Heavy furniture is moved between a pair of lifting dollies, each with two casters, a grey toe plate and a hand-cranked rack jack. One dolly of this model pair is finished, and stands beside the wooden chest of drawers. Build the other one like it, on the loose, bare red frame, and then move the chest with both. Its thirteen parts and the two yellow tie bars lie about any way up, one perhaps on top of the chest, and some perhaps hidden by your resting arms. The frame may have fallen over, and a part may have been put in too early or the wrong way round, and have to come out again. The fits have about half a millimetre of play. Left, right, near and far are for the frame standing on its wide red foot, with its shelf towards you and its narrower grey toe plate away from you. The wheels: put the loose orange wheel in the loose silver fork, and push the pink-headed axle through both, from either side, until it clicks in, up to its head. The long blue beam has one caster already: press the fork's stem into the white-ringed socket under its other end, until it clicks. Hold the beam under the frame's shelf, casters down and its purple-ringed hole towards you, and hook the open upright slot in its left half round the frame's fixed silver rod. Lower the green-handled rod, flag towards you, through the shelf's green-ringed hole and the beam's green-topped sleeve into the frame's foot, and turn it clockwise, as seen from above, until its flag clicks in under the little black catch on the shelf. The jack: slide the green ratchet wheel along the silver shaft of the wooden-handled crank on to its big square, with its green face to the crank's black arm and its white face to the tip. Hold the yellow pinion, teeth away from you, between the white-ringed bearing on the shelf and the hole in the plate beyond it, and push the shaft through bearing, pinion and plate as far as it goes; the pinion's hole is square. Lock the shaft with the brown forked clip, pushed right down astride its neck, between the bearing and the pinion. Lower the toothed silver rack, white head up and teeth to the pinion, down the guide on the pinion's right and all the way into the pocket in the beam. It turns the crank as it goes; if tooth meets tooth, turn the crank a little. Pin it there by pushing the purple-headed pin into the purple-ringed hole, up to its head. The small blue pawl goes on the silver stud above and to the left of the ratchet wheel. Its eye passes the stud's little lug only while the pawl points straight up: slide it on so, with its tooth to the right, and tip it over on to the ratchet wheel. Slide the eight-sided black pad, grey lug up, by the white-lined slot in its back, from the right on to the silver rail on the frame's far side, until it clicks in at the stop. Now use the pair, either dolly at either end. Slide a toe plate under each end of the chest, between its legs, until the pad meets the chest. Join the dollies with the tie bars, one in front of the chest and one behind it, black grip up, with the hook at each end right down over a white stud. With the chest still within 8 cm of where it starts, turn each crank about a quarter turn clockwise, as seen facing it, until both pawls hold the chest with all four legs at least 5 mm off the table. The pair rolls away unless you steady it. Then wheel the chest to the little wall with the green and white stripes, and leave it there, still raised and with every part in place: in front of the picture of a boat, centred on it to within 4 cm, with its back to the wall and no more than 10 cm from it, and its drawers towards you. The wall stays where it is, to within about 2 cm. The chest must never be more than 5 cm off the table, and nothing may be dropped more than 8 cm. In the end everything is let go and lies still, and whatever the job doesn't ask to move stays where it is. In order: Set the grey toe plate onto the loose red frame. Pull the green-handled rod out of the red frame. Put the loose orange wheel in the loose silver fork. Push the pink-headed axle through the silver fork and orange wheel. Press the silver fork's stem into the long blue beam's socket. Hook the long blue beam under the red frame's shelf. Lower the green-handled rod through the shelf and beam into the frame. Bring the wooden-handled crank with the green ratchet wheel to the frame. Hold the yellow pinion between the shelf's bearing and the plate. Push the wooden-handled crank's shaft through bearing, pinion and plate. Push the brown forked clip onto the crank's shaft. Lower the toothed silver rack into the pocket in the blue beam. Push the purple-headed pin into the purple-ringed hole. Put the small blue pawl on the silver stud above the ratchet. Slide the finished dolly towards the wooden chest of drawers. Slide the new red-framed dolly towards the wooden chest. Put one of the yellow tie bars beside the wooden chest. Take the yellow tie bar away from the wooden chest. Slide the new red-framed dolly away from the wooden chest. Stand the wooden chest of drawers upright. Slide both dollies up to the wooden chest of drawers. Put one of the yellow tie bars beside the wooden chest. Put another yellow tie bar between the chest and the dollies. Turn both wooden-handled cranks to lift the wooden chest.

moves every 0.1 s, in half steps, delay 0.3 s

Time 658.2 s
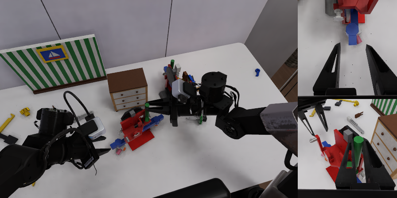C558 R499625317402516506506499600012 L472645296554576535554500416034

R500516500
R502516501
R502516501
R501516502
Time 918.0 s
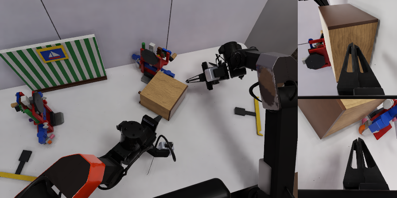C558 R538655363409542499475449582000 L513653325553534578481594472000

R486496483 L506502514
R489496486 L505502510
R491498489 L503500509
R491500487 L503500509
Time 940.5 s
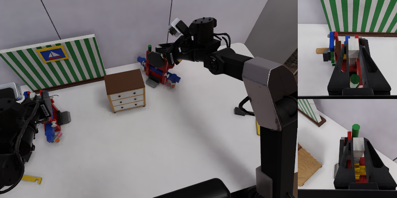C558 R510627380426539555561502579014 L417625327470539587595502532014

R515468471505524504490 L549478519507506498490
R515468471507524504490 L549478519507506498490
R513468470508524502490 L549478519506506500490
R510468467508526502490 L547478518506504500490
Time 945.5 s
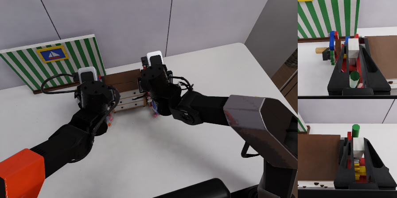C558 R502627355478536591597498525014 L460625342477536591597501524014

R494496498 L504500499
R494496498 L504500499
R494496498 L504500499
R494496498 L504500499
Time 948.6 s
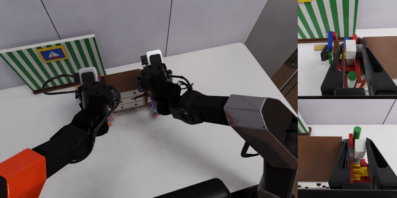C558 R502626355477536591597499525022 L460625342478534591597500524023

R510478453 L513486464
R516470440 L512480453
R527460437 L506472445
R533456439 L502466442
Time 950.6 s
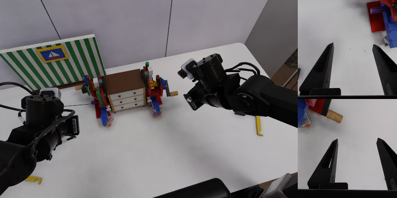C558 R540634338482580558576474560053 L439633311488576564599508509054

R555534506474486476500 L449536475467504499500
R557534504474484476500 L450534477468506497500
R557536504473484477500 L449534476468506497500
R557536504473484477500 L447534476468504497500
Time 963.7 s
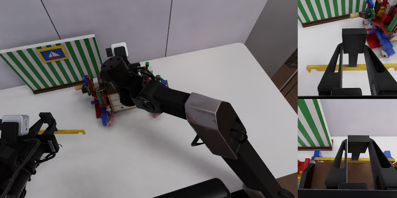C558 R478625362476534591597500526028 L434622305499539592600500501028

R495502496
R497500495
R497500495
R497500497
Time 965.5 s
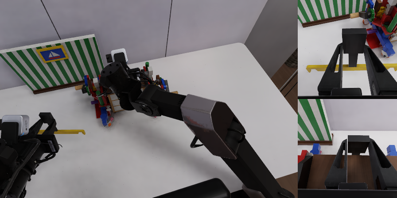C558 R477630361476536590597499526028 L434622305499539592600500501028

R503508503
R503504503
R501506502
R501504502
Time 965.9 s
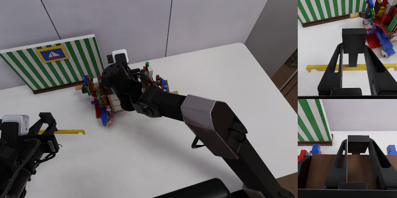C558 R478631361476535590597500526028 L434622305499539592600500501028

R503506503
R501504502
R502504501
hold
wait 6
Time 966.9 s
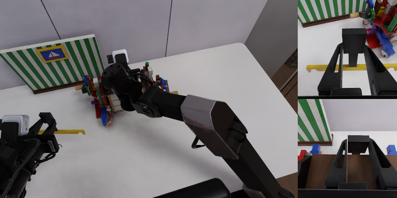C558 R478631361476535590597500526028 L434622305499539592600500501028

hold
hold
hold
R500502500
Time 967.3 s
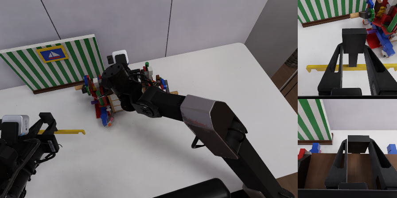C558 R478632361476536590597500526028 L434622305499539592600500501028

R498510501498500499490
R500510500
R500512500
R500514500
R500512500
R500512500
R500512500
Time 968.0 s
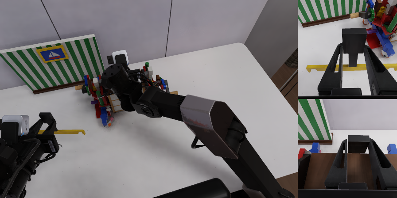C558 R478632361476535590597500526028 L434622305499539592600500501028

R500512500
R500512500
R500512500
R500510500
R500500500500500500490
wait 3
R498502499501500498490
R495504496502500494490
R495504496
R495502496
R496502499
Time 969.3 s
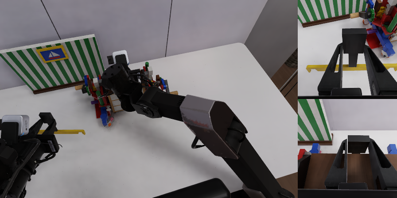C558 R478632361476535590597500526028 L434622305499539592600500501028

R498504499
R498504499
R497504497
R499502498
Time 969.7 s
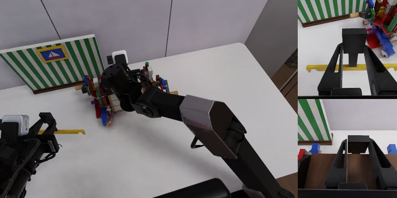C558 R478632361476535590597500526028 L434622305499539592600500501028

R498504499
hold
hold
R501500498499498502490
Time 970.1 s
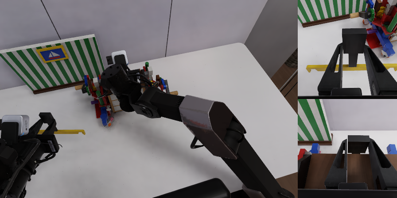C558 R477632361477535591597499525028 L434622305499539592600500501028

R501496496
R501496496
R501496496
R501496496
R501496498
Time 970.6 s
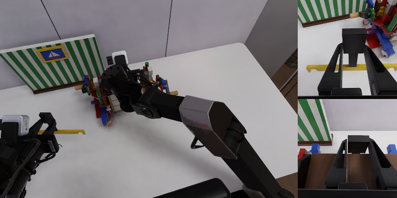C558 R477632361476534591597500525028 L434622305499539592600500501028

R501496498
R501496496
R501496496
R501496498
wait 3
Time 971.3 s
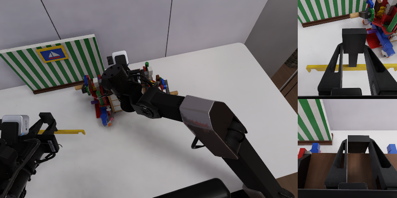C558 R478632361476535591597500526028 L434622305499539592600500501028

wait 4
R500498500499500502514
R500498500499500502514
R500498500499500502512
R499492502
R499492502
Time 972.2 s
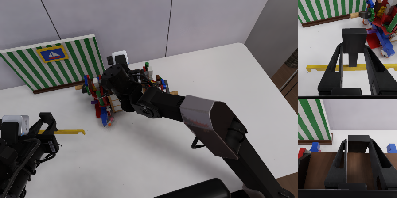C558 R478633360476537590596498526039 L434622305499539592600500501028

R499494502
R499496502
R502486501
R502476499502502501500
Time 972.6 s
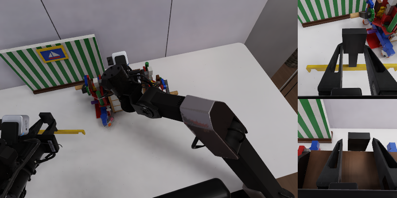C558 R478632360476536590596499526040 L434622305499539592600500501028

R504460493
R502448486506500502500
R505436470510500503500
R509428461513500506500
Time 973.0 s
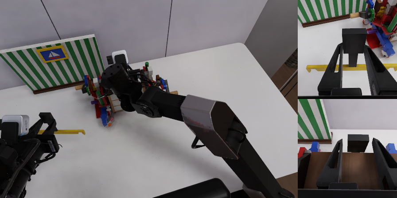C558 R478630360477536590597498526040 L434622305499539592600500501028

R522430448513494506500
R536436442510492503500
R550450438504490501500
R554456439501488502500
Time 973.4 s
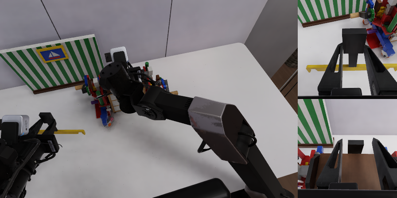C558 R479620354475530592596498527040 L434622305499539592600500501028

R546468449499488502500
R550476452498488506505
R555482449496488507505
R553486455496492505500
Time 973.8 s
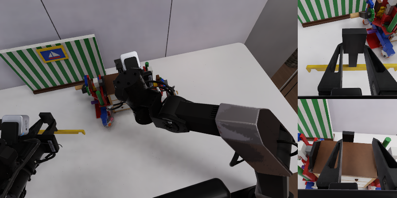C558 R488613343469529591594498533040 L434622305499539592600500501028

R557496471492498519500
R563516483487502530500
R550520492490502518500
R546518499488506519500
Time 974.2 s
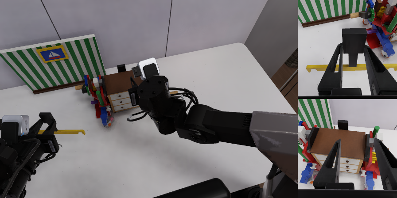C558 R496612336461529588592506539045 L434622305499539592600500501028

R542520500483506530500
R549526504480508532500
R547526503478508531500
R541524504478508531500
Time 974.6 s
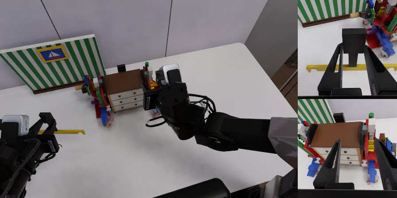C558 R505617334458531585590526535045 L434622305499539592600500501028

R538524505479510529500
R536524506479510529500
R534524504479510529500
R534524506479510529500
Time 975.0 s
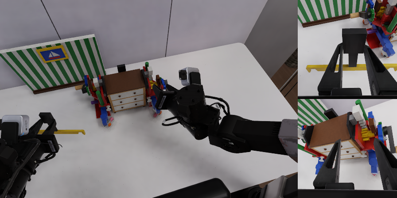C558 R512623335456535583583550523045 L434622305499539592600500501028

R532522505479510529500
R532522505479512529500
R528522504477510529500
R528524504477510529500
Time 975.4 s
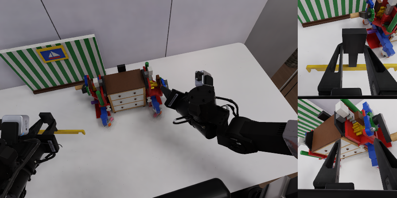C558 R518628335453538580571569509045 L434622305499539592600500501028

R528522504477512529500
R528522504477512529500
R526522504477512529500
R525524505477514527500
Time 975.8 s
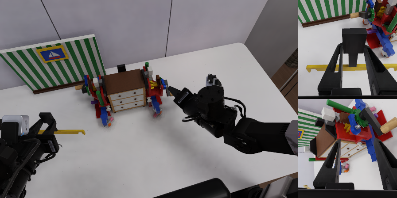C558 R522632336451541577555583491045 L434622305499539592600500501028

R524528505476512526500
R524528505476512526500
R524526505478512525500
R516518503485508514500
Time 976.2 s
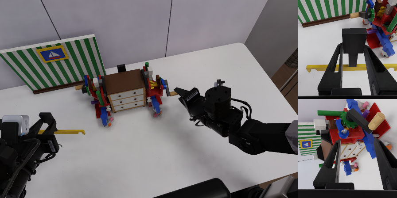C558 R526636336448543574535590473045 L434622305499539592600500501028

R512518501491506510500
R508516502493504508500
R510522501493504508500
R510520503493504508500
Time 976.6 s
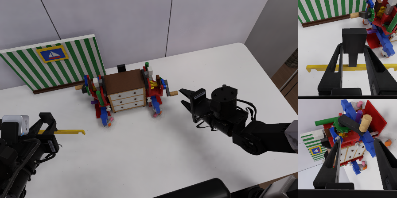C558 R529639336447543573521590462045 L434622305499539592600500501028

R510520503491504508500
R508520502491504508500
R506514502494504505500
R504510501
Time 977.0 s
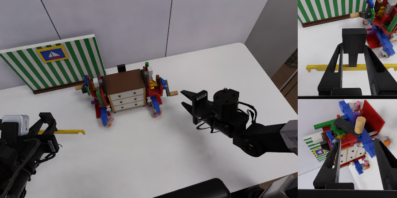C558 R530642336446543572514590458045 L434622305499539592600500501028

R504504501
R504504501
R504502501
R503502503
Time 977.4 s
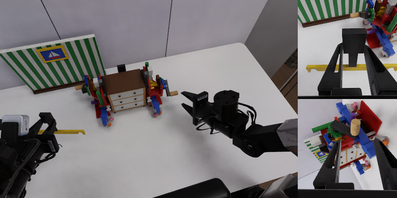C558 R531644336445543572512589456045 L434622305499539592600500501028

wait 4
L519502508500498500490
L538504513502496501490
L565502521504496499490
L574504524506494500490
L559504518
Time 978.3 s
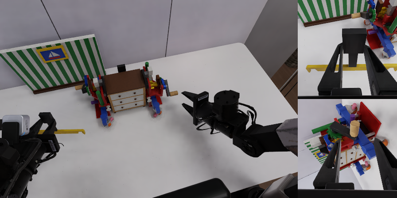C558 R531644337446543572512589456045 L436621306497538593600500503028

L559506518502498499490
L563504521504494499490
L557502519
L557510519502498501490
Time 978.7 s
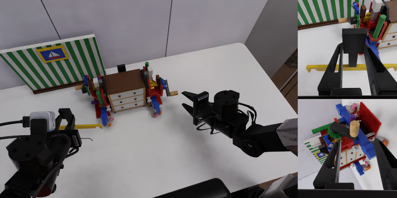C558 R531644337446543572512589456045 L447622309492535593600500509028

L562506523506492500490
L556504516
L555512518502496501490
L560510522504492501490
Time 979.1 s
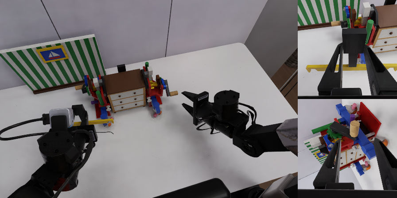C558 R531644337446543572512589456045 L458621313488530595599499512028

L580508526506494500490
L577516527506494502490
L573516530505494504490
L570516531506492502490
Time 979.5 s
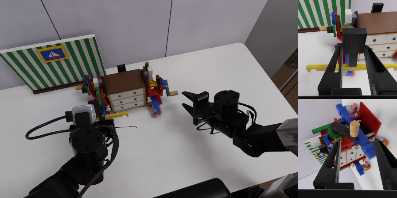C558 R531644337446543572512589456045 L469621316484527595599499517028

L556518535506494502490
L545522538505496504490
L527522541505494504490
L518520539505496504490
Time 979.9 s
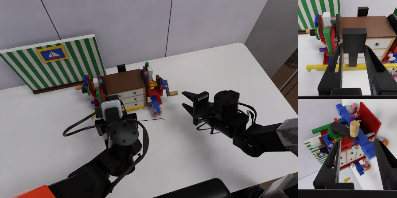C558 R531644337446543572512589456045 L481622322479522595598498522028

L510516528
L503516524
L504514522500498500490
L503510520
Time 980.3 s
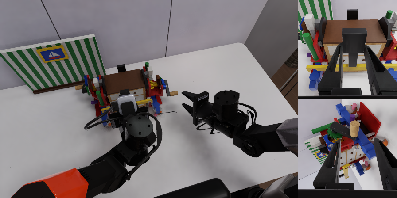C558 R531644337446543572512589456045 L485626329476519595597500524028

L502508513
L500508513
L500508515
L498510514
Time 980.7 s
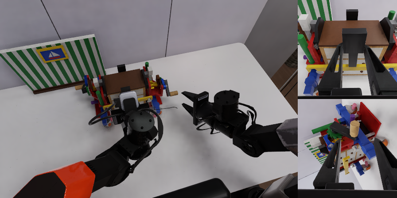C558 R531644337446543572512589456045 L485627332475519595597500525028

L499510512
L500506508
L501502504
hold
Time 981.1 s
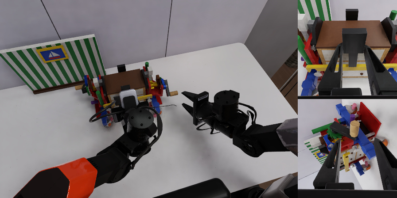C558 R531644337446543572512589456045 L484628334475519595597500525028

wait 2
L501504502
L503508505502500501490
L503512505
L501518504499500504490
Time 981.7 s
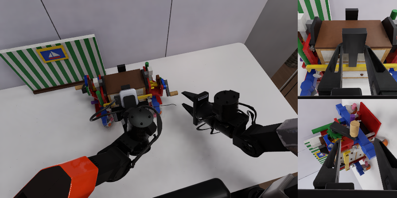C558 R531644337446543572512589456045 L484629334475519595597499525028

L499516502
L500516500
L500516500
L500520500
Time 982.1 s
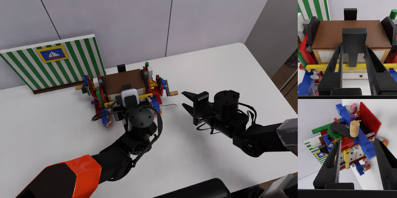C558 R531644337446543572512589456045 L485630336475517595597500525028

L498522499
L499522498
L499522498
L499524498
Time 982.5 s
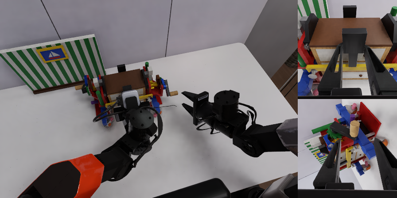C558 R531644337446543572512589456045 L485632336475517595597500525028

L498524499
L500518500
L500516500
L500516500
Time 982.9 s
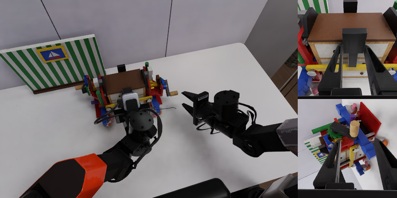C558 R531644337446543572512589456045 L485634336475517595597500525028

L500516500
L500516500
L501516498
L500500500500500500490
L500500500
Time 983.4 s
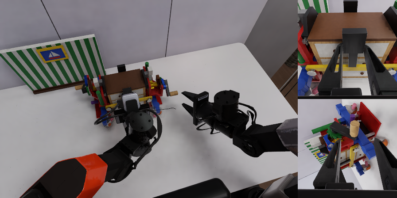C558 R531644337446543572512589456045 L485634336475516595597500525028

L500494500
L500496500
L501500498
L501504498
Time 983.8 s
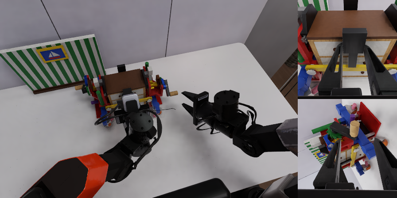C558 R531644337446543572512589456045 L485635336475517595597500526028

hold
hold
hold
hold
L500500500499500502514
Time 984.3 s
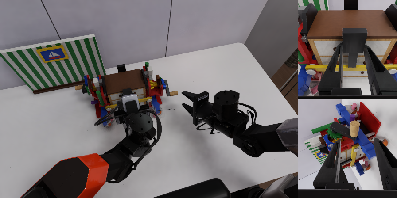C558 R531644337446543572512589456045 L485635336475516595597499526028

L500502500499500502514
L500500500500500500512
L501494498
L500492500
L498494499
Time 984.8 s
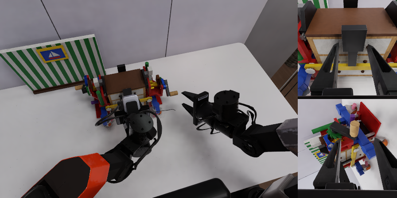C558 R531644337446543572512589456045 L485637336475517595597500525040

L498496499
L504490487
L509484471
L508474450502500499500
L504472437
L486470433500500492500
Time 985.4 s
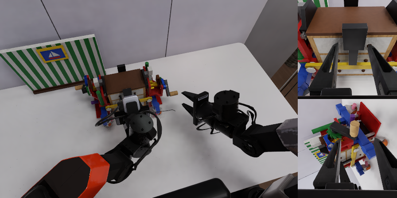C558 R531644337446543572512589456045 L485636334474517595597501526040

L469466435500500487500
L469470451500500492500
L454474465497500480505
L439482474495500469505
